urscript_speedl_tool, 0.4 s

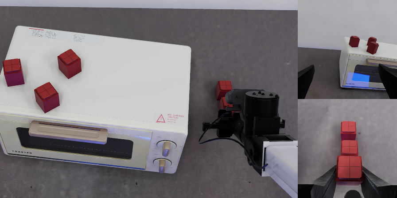R 264 860 540, -4 68 73, 100 0 6, 31. L -284 648 230, 18 4 98, 97 -20 -17, 93. Camera 921, 7 83 56, 100 -9 0

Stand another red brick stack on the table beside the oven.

speedl(in_tool([-0.036, 0.002, 0.040, 0.00, 0.00, 0.00]), a=5) # right
rq_move(255) # right
speedl(in_tool([0.000, 0.000, 0.000, 0.00, 0.00, 0.00]), a=5) # left
rq_move(2) # left
